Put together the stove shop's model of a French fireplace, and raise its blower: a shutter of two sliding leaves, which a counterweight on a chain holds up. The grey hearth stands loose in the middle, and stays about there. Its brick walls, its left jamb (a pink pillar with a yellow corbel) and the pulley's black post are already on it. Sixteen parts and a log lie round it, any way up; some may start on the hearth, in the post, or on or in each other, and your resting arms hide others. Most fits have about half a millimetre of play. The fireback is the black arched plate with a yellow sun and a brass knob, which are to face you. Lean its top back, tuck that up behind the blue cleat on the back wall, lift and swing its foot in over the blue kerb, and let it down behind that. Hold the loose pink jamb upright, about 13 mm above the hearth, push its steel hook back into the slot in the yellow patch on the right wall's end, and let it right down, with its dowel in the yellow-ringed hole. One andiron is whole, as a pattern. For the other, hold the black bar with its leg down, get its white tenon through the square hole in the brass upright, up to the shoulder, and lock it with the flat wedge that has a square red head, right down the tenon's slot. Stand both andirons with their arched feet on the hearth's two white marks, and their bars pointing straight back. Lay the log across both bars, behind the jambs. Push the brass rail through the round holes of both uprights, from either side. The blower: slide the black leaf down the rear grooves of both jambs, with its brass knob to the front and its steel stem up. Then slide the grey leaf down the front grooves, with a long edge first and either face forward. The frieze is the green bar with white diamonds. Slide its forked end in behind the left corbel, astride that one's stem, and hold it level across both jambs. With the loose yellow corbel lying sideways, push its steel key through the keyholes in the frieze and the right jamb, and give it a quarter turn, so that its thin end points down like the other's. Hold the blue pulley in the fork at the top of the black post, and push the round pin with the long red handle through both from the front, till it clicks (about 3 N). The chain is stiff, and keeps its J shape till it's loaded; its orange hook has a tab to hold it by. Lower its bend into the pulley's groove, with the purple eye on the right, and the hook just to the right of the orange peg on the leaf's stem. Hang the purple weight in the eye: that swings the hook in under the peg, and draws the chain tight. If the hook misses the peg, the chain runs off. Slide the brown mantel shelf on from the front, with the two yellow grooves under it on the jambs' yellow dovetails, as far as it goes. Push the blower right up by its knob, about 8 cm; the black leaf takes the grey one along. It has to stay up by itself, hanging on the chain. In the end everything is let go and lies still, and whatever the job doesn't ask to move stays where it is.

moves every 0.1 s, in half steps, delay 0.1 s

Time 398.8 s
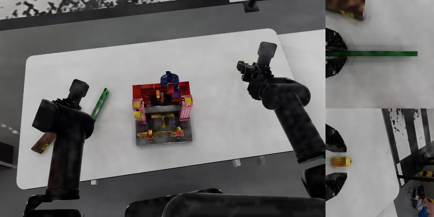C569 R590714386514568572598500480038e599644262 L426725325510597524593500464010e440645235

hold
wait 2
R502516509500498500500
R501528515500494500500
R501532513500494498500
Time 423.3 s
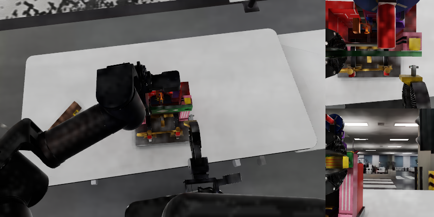C569 R525689312492498600501600502022e579648201 L487687322515599500508499400010e427621260

R485490513495500503490
R492496506e507506520
R495492503e508506518
R496494501
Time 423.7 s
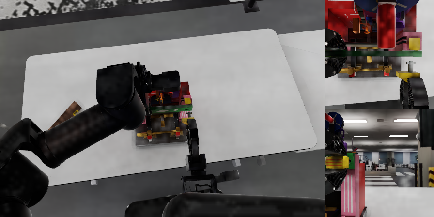C569 R523688314492501600500600499022e580649205 L487687322515599500508499400010e427621260

R498496501
hold
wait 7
L500502500500500502490
hold
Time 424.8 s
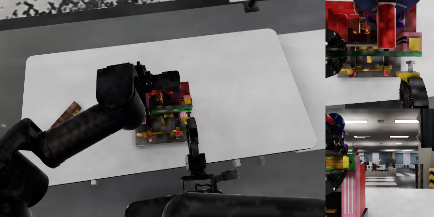C569 R522687314492500600500600500022e581649206 L487687322515599500508499400010e427621260

hold
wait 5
R497500503
R496502507
R496502509
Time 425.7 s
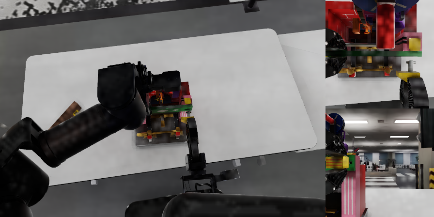C569 R522687314492500600500600500022e581650207 L487687322514599500508499400010e427620260

R497502512500498500490e516510535
R498502508e519508531
R497494503
R496498501
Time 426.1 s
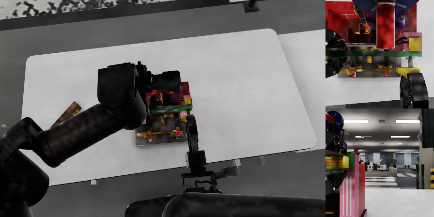C569 R522687316491500600500600500022e583651211 L487687322514599500508499400010e427620260

R499502504
R501502506
R501502506e510506527
R500502508e511506531
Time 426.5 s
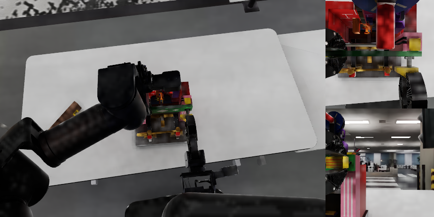C569 R522687316491500600500600500022e583651212 L487687322514599500508499400010e427620260

R496498509
R498500508
R499500506
R499500504e506502516
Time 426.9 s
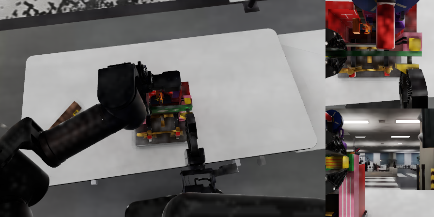C569 R522687318491500600500600500022e584652216 L487687322514599500508499400010e427620260

Re506502516
hold
hold
hold
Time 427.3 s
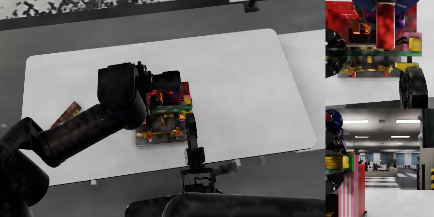C569 R522687319491500600500600500022e585652218 L487687322514599500508499400010e427620260

hold
R499500504
R500500508
R500500510
R499500512
R499500512e506504526
R499500512e508504529
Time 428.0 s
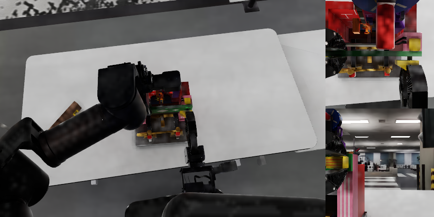C569 R521687320491500600500600500022e585652219 L487687322514599500508499400010e427620260

R497500512
R500500510
R499500506
R500500500
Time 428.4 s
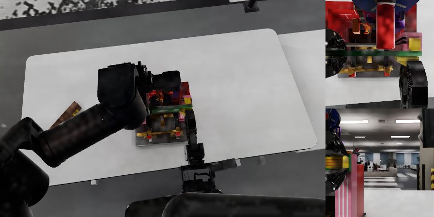C569 R521687322491500600500600500022e585653223 L487687322514599500508499400010e427620260

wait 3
R500500500501500486490
R500500498503500470490
R500500498503500464490
R500500500503500464490
R498498500505500464490
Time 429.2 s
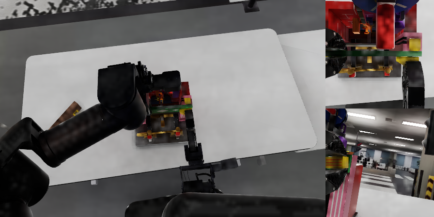C569 R521687322491501600520598501022e584653226 L487687322514599500508499400010e427620260

R498500500505498464490
R500500500505498464490e493500502
R500498500505498464490e494500490
R502500500505502464490
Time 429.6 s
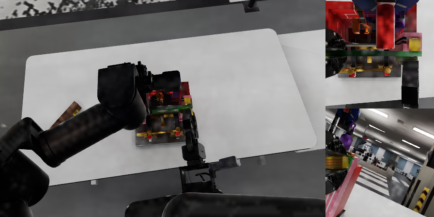C569 R521687322491501600545589503022e583654230 L487687322514599500508499400010e427620260

R500500500504502466490
R500500502504500466490
R500500502505500464490
R501498502505500464490e514498493
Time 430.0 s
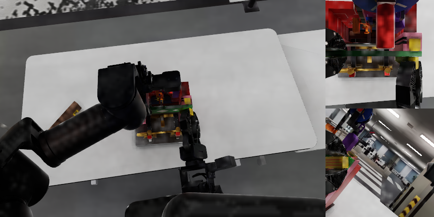C569 R521687321492501600566575505022e583654230 L487687322514599500508499400010e427620260

R502498500503500464490e518498492
R502498500502500466490
R500498500504500466490
R500498500504500466490
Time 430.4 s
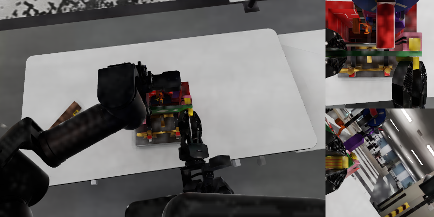C569 R521687321492501600583555506022e587653230 L487687322514599500508499400010e427620260

R500498502502500466490
R500498502502500466490
R500498500504500466490
R500498500504500466490
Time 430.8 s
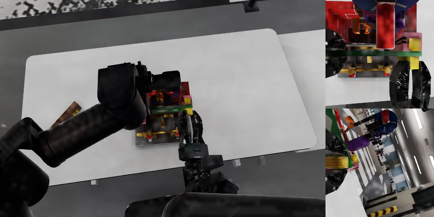C569 R521687322492501600595532507022e591653230 L487687322514599500508499400010e427620260

R498498500503500464490e527494517
R498498500502500466490e527494517
R498496500504498466490
R498498500503498480490
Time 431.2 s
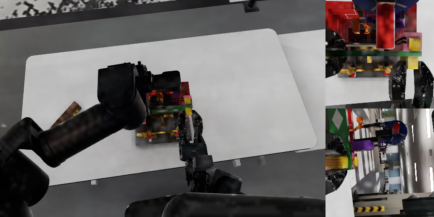C569 R521687322492501600600506508022e595652233 L487687322514599500508499400010e427620260

hold
hold
hold
R500498500500500500514 L500500500500500502514
R500498500500500500513 L500500500500500502513
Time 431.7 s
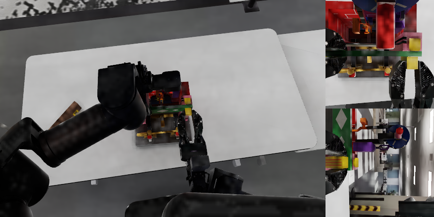C569 R521687322492501600600500508022e597651233 L487687322514599500508499400010e427620261

R500498500500500500511 L502500500500500500511
L504500499
L504500499
L505500497
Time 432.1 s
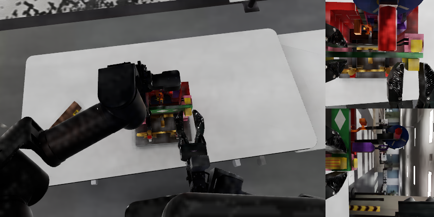C569 R520686322492501600600501508033e597651233 L486687322514599501509499400022e427620261

L502500499
hold
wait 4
R503502470 L496470499
R504502439 L492442498
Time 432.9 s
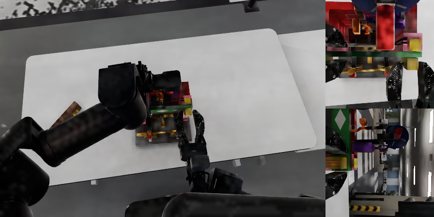C569 R521686321492500600600500508033e597651233 L487686322514599500508499400022e427620261

R501504445 L492446506
R502502447 L486448507
R509498438500498500500 L479440501502496500500e473454510
R508502424496494499500 L474430504504494499500e469446509
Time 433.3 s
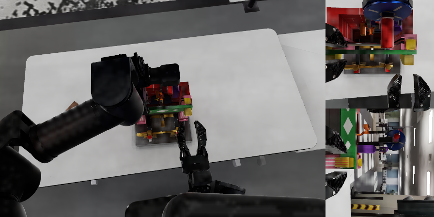C569 R522686310492500600600500508033e600650228 L485676321514599499509498400022e424615262

R514500442492486498500e545478457 L453460505507490498500
R520498462491480496500e564470472 L436492501505484495500
R529496472489480493500 L430510493504482493500
R525492481489478493500 L432514494504482493505
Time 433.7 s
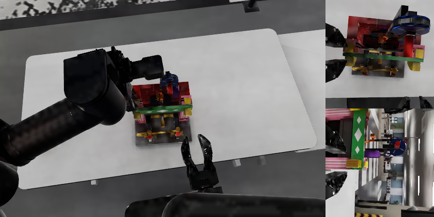C569 R525686299481506598598498519033e610645222 L475670321516599504517501401022e416611258

R520490484489478495500 L432518494504480493505
R521490489489478495500 L433520494504482493500
R521490491489478493500 L433524494504482493500
R522490495489478493500 L431526496504480493500
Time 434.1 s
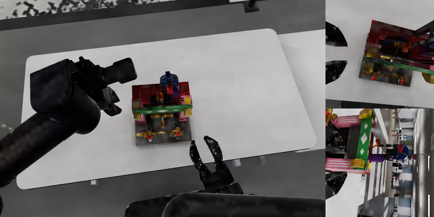C569 R529685296466515593593496535033e625636226 L461674320521597509530503405026e409614246

R522490495489478493500 L433526494504482493500
R521490497491478494500 L432526494506482493500
R521488499491478494500 L430528493506480493500
R522488501491478494500 L430530493504480493500
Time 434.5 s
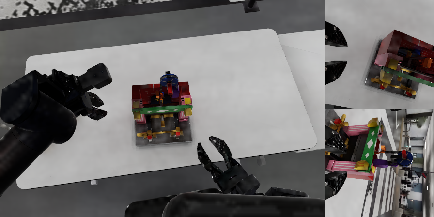C569 R534684295452524584586495551033e636625232 L448679319524596516542504409026e404617235

R524488502491478494500 L431530496504482493505
R524488502491478494500 L429530495503482495505
R522486503491478496500 L428532493503480495500
R522486503491478496500 L430532493503480495500
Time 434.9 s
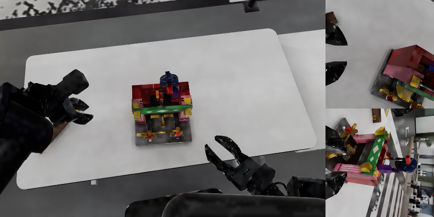C569 R538682294440533573576495565033e644612239 L434685318527594522553504415030e402618225

R524486504491478494500 L428532493503482495500
R526488504491480494500 L429532495504482493500
R526488504491480494500 L427534495504480493500
R524488504491478494500 L428534493503480495500
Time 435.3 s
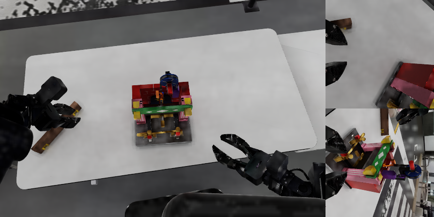C569 R543681293431542559564498577033e648598245 L421692318529591528564504423031e401619218

R523486506491478494500 L430534491501482494500
R515490508497488497500 L432536494501482494500
R504494507 L431540496503482495500
L442538494503484495500
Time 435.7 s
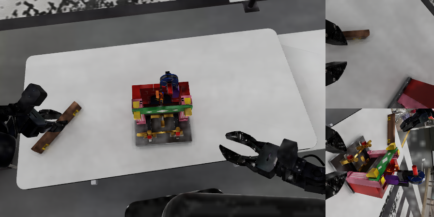C569 R547680294426547548555500584033e650588249 L408699317529589534573502431031e401620214

L460526495501488496500
L468518496500492498500
L469518499503492497500
L469518499503492497500
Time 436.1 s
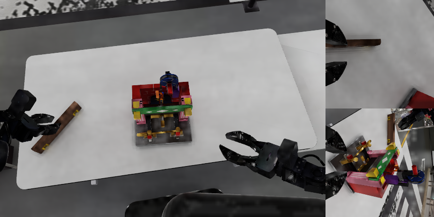C569 R547679294426546549555500584033e650588249 L400704316529588537578501437031e402622214

L476516498500492498500
L480512499500494498500
L483508502
L485506503502496499500
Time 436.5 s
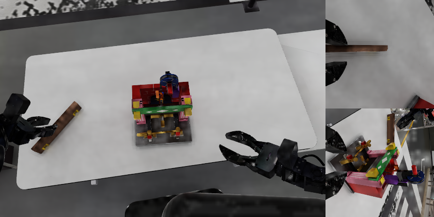C569 R547679294426546549555500584033e650588249 L395708315529587539580500440031e403623214

L487506503
L485508501502496500500
L486506499500496500500
L494502501
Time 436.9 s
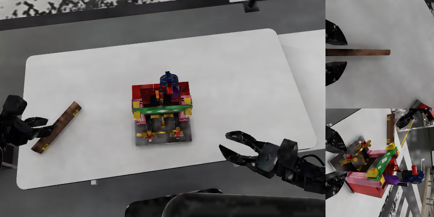C569 R547679294426546549555500584033e650588249 L393709315528587541582501442031e403624214

hold
L499498504
L499498504
L499498504
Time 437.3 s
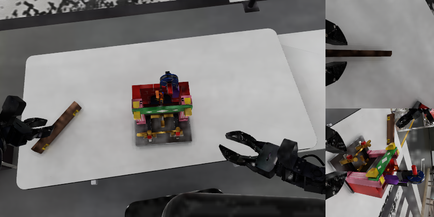C569 R547679294426546549555500584033e650588249 L392710315528587541582500443031e404624214

hold
hold
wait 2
L503518505
L506532508
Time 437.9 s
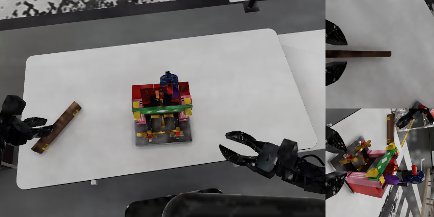C569 R547679294426546549555500584033e650588249 L392710315528587541582500443031e404624215

L507534506
L501518504
L501514504502498500500
L501516504
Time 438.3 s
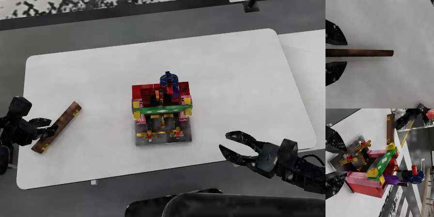C569 R547679294426546549555500584033e650588249 L393715317528587541582500443031e406626217

L501518502
L499516504
L499508504
L501508502
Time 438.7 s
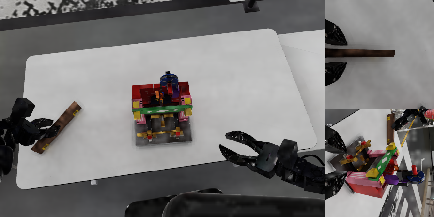C569 R547679294426546549555500584033e650588249 L394718317528587541582500443031e407628219

L501510504
L501512504
L500506502500498500469
L498502501500498500469
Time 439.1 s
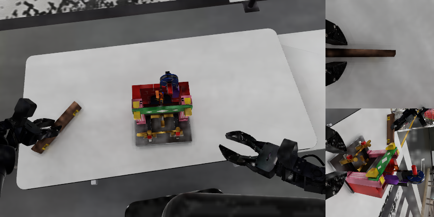C569 R547679294426546549555500584033e650588249 L394720318528587541582501443026e408629220

L500500502500500500479
L500500500500500500485
L500500500500500500485
L500500500500500500485
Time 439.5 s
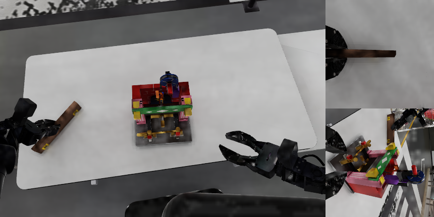C569 R547679294426546549555500584033e650588249 L394720318528587541583500444016e408628220

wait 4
L500480500
L498462500
L508432500508502502490
L523416499514506503490
L547412495523510506490
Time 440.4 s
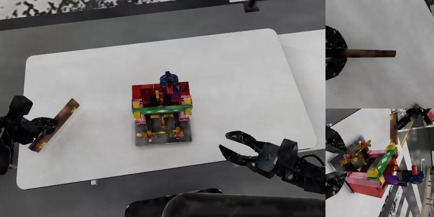C569 R547679294426546549555500584033e650588249 L395711318528586544582502443016e405626214

L562412492529512507490
L574420485531514509490
L577422486534514512490
L582430483532514514490
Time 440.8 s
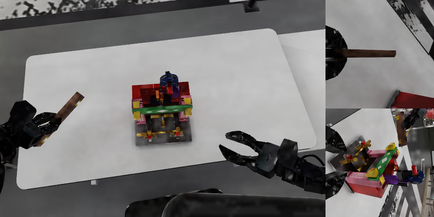C569 R547679294426546549555500584033e650588249 L407693317526576559577520440016e402620198

L584438483531514516490
L579450486529514515490
L576462485523512514490
L556474489518510512490
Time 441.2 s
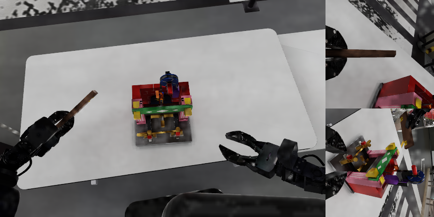C569 R547679294426546549555500584033e650588249 L423682314524565573568542440016e404618185

L560474492520510513490
L564474491523510516490
L562482488516510510490
L561486488516510512490
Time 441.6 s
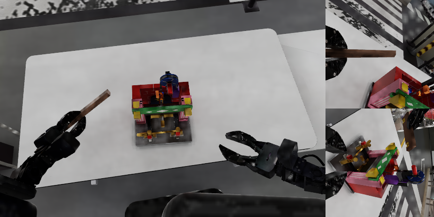C569 R547679294426546549555500584033e650588249 L434677313522556580558558443016e406618180

L564480491522512518490
L562486488516512510490
L561488488516510510490
L566482489521512515490
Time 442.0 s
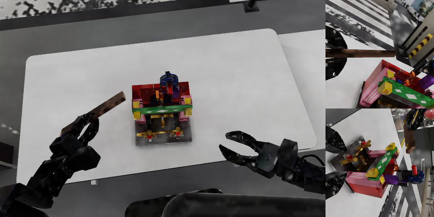C569 R547679294426546549555500584033e650588249 L445673311522547585547571448016e408618178

L562488488516510510490
L558490489516510510490
L566486491523512514490e504510507
L558490491518510511490
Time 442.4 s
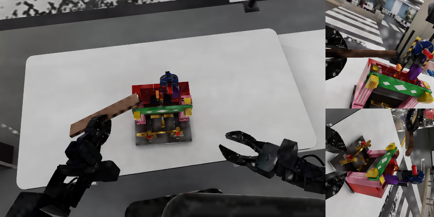C569 R547679294426546549555500584033e650588249 L457670310524537590536583456016e409619178

L560496490516512510490
L565492493523512514490
L558498491516510510490
L558506491516510510490
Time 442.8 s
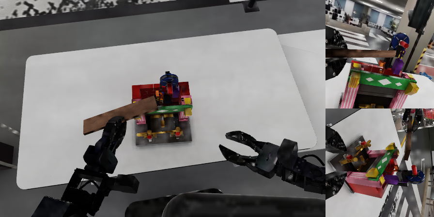C569 R547679294426546549555500584033e650588249 L469669308529527592524591466016e411623179

L565504495523512514490
L558510491517510508490
L555514495517510508490
L563518495522510511490
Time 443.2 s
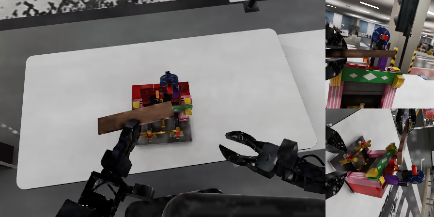C569 R547679294426546549555500584033e650588249 L481670306534516593514596478016e416629180

L562522492518510511490
L557526495516510510490
L549524502516508510490
L543524500513506507490
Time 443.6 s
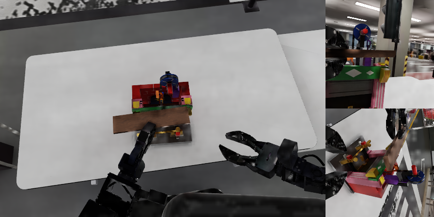C569 R547679294426546549555500584033e650588249 L493674305539506592505599491016e423635182

L535518500511506505490
L522512501507504504490
L512508511
L506504518
